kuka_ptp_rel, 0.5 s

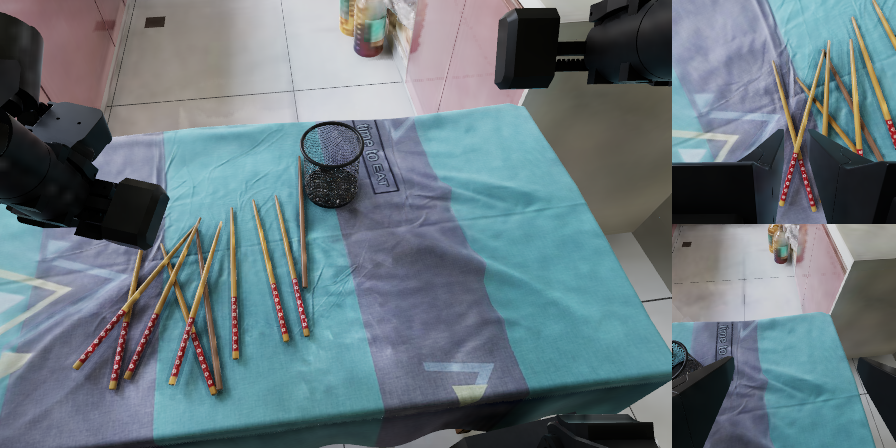R joints -11 70 75 -46 0 -1, 343 -298 287, 75 -15 -65, -18 -98 2, 86. L joints -5 90 76 -59 0 19, 341 204 149, 30 -3 -95, -38 -92 -9, 15. Camera 14 8 550, 56 -13 -82, -20 -98 1

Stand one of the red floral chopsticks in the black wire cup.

R: PTP_REL {A1 -7.66, A2 -0.06, A3 -0.05, A4 0.07, A5 0.00, A6 0.07}
R: GRIP(86.0)
L: PTP_REL {A1 -1.58, A2 15.67, A3 3.08, A4 -3.43, A5 0.01, A6 10.75}
L: GRIP(15.9)
